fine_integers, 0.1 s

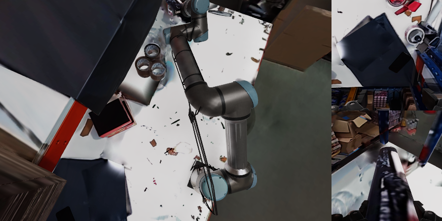R 492 -1026 211, 41 -49 -77, -77 -64 0, 75. L 379 235 428, 47 0 -88, 1 100 1, 87. Camera 259 -230 1079, 9 -22 -97, -92 -39 0
49209,-102616,21126,24607,-11489,8793,7537,37947,23529,42770,169,26475,32,8719

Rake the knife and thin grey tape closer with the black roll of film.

47526,-102993,20082,25200,-11782,7852,3486,37948,23530,42771,169,26475,32,8721
